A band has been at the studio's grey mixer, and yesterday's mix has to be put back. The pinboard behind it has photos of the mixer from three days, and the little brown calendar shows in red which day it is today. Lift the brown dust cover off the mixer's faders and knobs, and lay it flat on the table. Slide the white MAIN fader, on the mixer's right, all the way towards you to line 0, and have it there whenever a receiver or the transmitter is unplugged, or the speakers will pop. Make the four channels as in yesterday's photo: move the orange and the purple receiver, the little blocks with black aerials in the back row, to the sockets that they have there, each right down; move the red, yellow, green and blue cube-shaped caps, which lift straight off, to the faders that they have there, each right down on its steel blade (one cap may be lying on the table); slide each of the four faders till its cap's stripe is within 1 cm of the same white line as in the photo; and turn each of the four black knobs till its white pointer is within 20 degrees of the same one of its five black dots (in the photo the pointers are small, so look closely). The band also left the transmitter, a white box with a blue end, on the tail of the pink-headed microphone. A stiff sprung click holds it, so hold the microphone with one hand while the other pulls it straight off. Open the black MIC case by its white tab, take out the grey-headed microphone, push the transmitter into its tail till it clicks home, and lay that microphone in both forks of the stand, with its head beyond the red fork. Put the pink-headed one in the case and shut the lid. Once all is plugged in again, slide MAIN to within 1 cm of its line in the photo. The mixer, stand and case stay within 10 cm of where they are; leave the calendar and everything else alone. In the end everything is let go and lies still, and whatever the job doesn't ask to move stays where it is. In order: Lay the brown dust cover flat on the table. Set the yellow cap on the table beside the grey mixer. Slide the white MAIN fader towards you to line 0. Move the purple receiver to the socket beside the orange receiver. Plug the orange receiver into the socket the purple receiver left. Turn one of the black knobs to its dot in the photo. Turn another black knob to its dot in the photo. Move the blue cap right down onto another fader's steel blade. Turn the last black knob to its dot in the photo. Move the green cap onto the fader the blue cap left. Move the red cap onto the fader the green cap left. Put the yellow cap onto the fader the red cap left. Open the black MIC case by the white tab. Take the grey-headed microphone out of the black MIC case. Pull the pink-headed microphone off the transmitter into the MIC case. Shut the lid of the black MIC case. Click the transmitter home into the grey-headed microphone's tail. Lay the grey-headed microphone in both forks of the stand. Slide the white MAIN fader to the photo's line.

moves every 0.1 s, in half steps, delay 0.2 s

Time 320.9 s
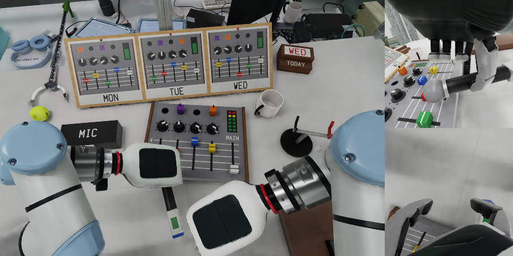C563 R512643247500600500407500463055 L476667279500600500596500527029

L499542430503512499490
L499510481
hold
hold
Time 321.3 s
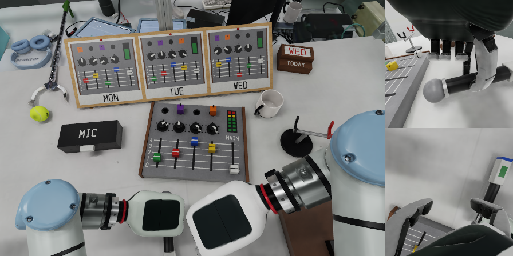C563 R512643247500600500407500463055 L477682257500600502599500512029

hold
L500512500
L500524500
L500528500
L500528500
L500528500
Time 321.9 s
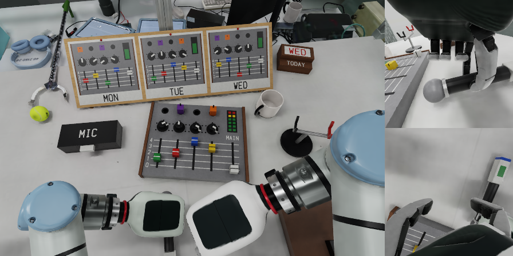C563 R512643247500600500407500463055 L477684256500600502599500512030

L499524502
L499518502
L499508502
L500506500
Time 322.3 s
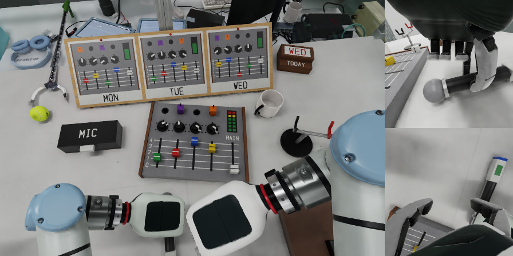C563 R512643247500600500407500463055 L477688256500600502599500512030

L498502499500500500532
L500502500500500500532
L500502500500500500523
L500500500500500500507
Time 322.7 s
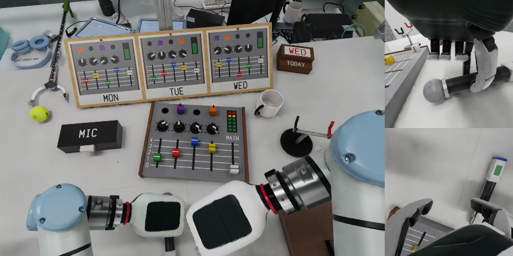C563 R512643247500600500407500463055 L477689256500600502599500512038

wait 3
L500488500
L500476500
L500472500
L501472503500500500512
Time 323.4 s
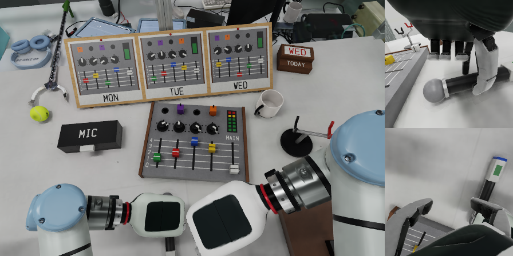C563 R512643247500600500407500463055 L477688256500600502599500512050

L501470503500500500512
L501470503500500500508
L499470502
L499470502
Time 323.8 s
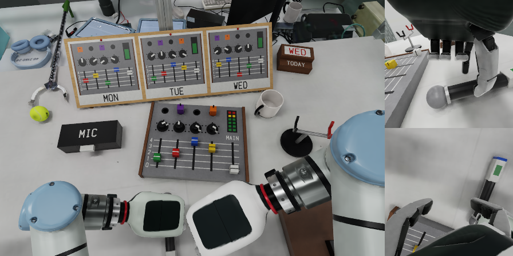C563 R512643247500600500407500463055 L477683256500600502599500512058

L502470501
L502482501
L502494501
hold
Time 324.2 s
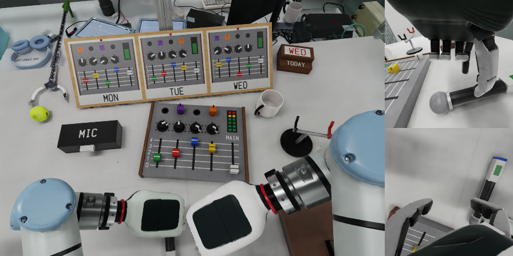C563 R512643247500600500407500463055 L477678256500600502599500512059

hold
L490480524500496500500
L466428578497484501500
L435364636497472501500
L411320661498462499500
